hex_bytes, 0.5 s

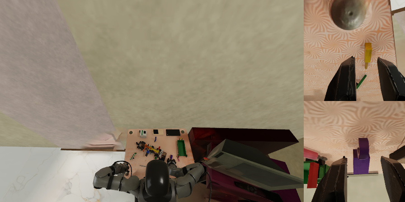R 193 1120 276, 12 76 63, -98 -1 21, 35. L -183 1116 213, 9 97 25, -95 0 32, 22. Camera 1145, 2 77 64, 100 -2 0

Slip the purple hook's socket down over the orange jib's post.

7FC7F88A781E8318209317F97FE8AA800800800B86
